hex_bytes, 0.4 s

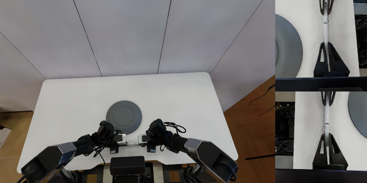R 14 851 151, -70 71 -3, -3 1 100, 9. L -72 852 149, 71 70 2, 3 0 -100, 8. Camera 888, 0 87 49, 100 0 0

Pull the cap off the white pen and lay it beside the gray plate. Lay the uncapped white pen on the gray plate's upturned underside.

6E580065A8057FA80AFFF83E8107BE800800800FFF
